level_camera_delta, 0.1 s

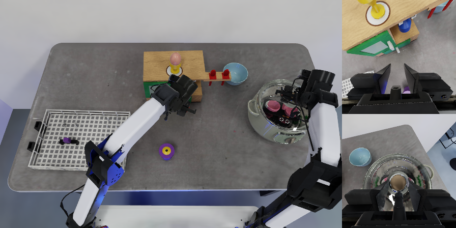R 470 731 449, 20 82 54, 94 0 -34, 45. L 13 755 430, 1 89 46, 93 16 -34, 37. Camera 915, 1 89 46, 100 -1 0

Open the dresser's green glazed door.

R500500500500500500455 L498484531513465483499
